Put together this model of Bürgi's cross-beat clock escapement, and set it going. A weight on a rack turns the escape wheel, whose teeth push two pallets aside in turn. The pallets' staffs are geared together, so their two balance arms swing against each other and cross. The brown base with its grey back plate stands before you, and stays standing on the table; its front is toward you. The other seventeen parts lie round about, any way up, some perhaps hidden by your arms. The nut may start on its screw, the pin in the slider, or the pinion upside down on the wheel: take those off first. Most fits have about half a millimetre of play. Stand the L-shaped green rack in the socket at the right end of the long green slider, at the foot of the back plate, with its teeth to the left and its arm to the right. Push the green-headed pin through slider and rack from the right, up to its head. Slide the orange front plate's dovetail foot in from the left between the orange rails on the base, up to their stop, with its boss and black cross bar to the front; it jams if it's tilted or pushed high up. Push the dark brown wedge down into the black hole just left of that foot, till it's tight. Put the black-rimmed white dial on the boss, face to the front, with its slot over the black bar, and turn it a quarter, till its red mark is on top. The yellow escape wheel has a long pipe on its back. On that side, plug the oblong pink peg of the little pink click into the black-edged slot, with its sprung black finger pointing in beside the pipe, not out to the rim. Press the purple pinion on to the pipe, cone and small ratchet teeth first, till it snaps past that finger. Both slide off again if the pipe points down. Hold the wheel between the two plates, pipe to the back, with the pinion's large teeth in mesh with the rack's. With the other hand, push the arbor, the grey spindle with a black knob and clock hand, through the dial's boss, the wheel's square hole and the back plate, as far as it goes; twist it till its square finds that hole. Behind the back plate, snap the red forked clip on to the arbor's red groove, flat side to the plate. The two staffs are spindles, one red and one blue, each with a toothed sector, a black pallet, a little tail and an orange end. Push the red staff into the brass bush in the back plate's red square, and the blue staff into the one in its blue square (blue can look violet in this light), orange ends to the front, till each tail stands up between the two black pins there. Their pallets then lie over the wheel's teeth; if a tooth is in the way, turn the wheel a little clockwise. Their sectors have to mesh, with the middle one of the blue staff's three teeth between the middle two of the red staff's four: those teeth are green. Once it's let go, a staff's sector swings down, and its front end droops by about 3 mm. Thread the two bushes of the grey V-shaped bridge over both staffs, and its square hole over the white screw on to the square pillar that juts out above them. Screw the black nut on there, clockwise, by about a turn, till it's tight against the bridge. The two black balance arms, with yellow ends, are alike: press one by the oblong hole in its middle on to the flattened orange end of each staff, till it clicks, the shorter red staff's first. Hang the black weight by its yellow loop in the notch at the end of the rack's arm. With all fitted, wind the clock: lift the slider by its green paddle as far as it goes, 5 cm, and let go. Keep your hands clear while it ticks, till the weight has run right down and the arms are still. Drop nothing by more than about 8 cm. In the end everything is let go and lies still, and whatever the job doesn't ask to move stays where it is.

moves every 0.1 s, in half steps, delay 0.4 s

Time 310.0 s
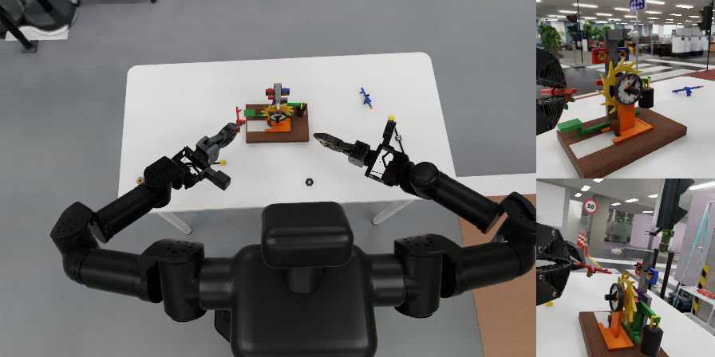C572 R532761367414516548523597509000e637711278 L474775383562526574485596478007e389715274

L532492492508502481494
L531492494506502482494
L531490494508502484493
L531490494509502483494
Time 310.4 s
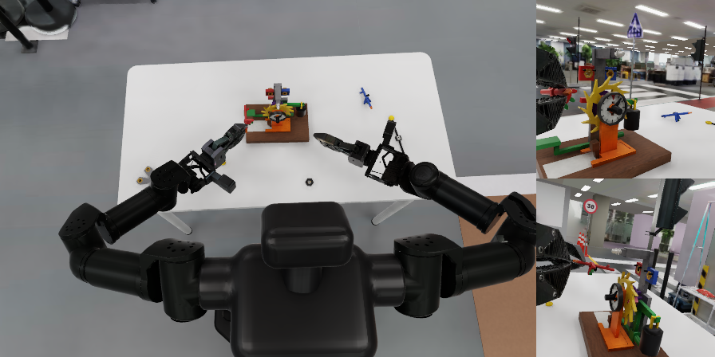C572 R532761367414516548523597509000e637711278 L479772382566514574497599484007e391719275

L532492492508502481493
L532492492508502481494
L532490492509502483493
L529492492508502484493
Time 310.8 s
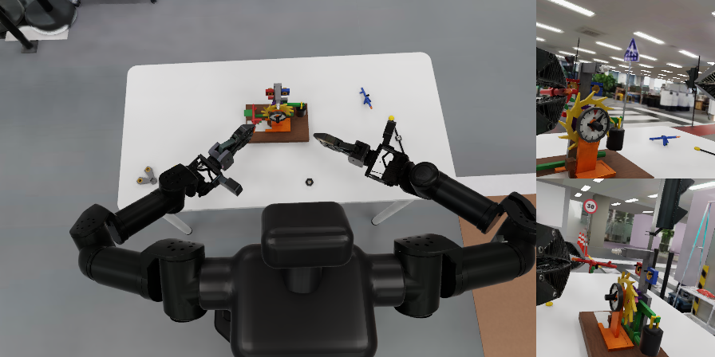C572 R532761367414516548523597509000e637711278 L487769381568499574512599491007e395725277

L529498505506502485493
L529504518506502488493
L526510533503500495493
L520514545
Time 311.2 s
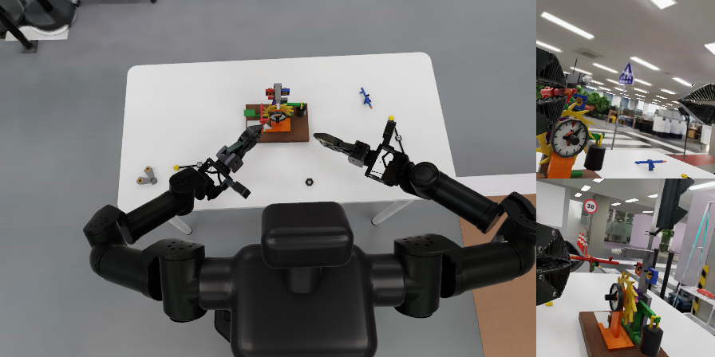C572 R532761367414516548523597509000e637711278 L493767379568485572525597497007e400731279

L511506530
L501500512
hold
hold
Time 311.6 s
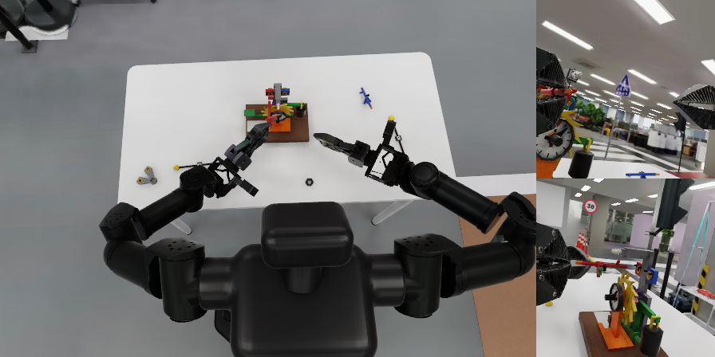C572 R532761367414516548523597509000e637711278 L499769384567480571530595499007e406736282

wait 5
L502500506
L503500513502500499493
L501500514
L497500510
L498498507
